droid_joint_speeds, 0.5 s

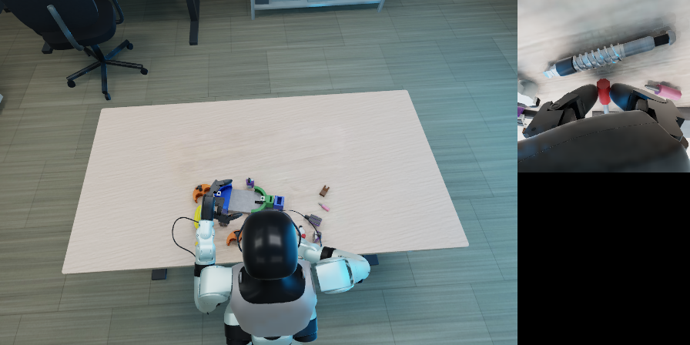R joints -24 -38 65 -7 -99 13 -4, 213 -32 20, 49 -10 -87, 17 99 -2, 12, tips -10 73 124, -9 93 122, -47 42 56. L joints -6 16 8 -34 -2 20 -6, 276 103 224, 29 -96 -5, 88 25 40, 94, tips 19 25 124, 20 135 130, 46 40 54. Camera -112 27 1105, 47 -1 -88, -5 -100 -2

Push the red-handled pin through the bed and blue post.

[-0.07, 0.00, 0.13, 0.06, 0.06, 0.11, -0.02, 1.00, 0.000, 0.000, 0.000, 0.000, 0.000, 0.000, 0.000, 0.000, 0.000, 0.00, 0.00, 0.00, 0.00, 0.00, 0.00, 0.00, 0.00, 0.000, 0.000, 0.000, 0.000, 0.000, 0.000, 0.000, 0.000, 0.000]
